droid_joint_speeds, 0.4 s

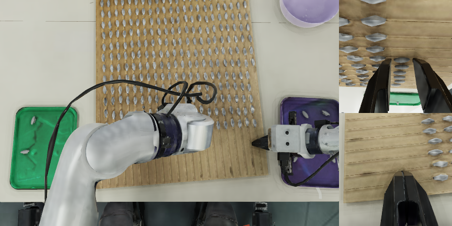R joints -26 -61 27 20 22 -15 74, 244 -180 17, 3 73 -69, 100 -1 3, 0. L joints -107 7 -107 19 -74 81 -29, 251 53 18, -4 34 -94, -99 -11 0, 24. Camera 146 12 721, 22 -1 -98, 2 -100 1

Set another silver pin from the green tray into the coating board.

[0.00, 0.00, 0.00, 0.00, 0.00, 0.00, 0.00, 1.00, -0.09, 0.29, 0.08, -0.36, -0.04, -0.01, 0.08, 0.72]
